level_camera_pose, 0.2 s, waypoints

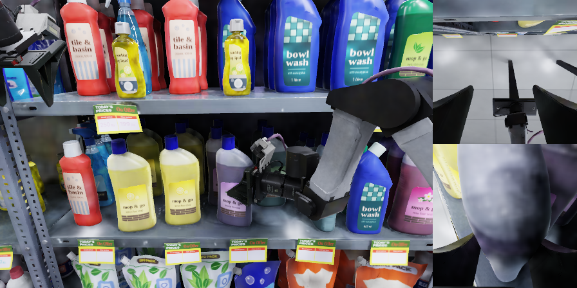R 49 334 574, -83 7 56, 56 0 83, 59. L -355 51 429, 0 88 48, 100 2 -4, 87. Camera 76, -1 33 94, 100 2 0
R512584393417507556556500583059 L411513357500588548600502496087

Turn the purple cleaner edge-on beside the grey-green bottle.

R519577394433502574574499567018
